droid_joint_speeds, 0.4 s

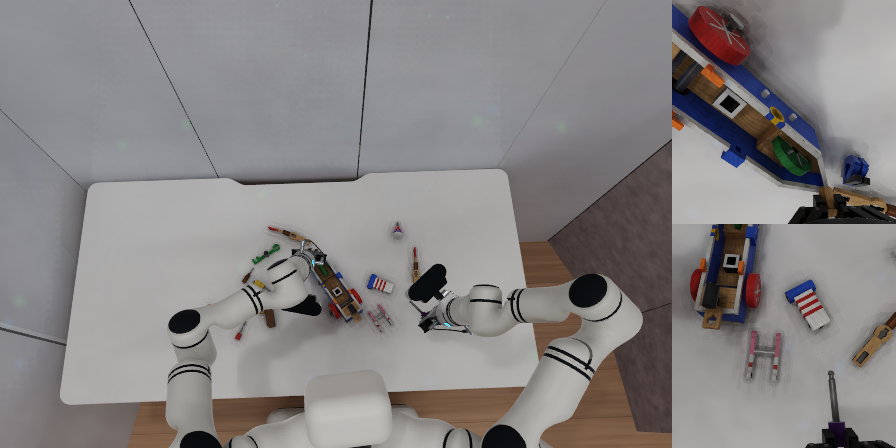R joints 70 59 -5 108 69 -28 -136, 277 -205 99, 11 13 -98, 65 -76 -3, 12. L joints -58 -105 -43 -63 -38 53 -54, 462 71 57, 45 -14 -88, 22 98 -5, 12. Camera 68 22 1350, 34 -1 -94, -3 -100 0

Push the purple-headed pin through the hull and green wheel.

[0.00, 0.00, 0.00, 0.00, 0.00, 0.00, 0.00, 1.00, 0.00, -0.03, 0.07, -0.21, 0.29, 0.18, -0.25, 1.00]
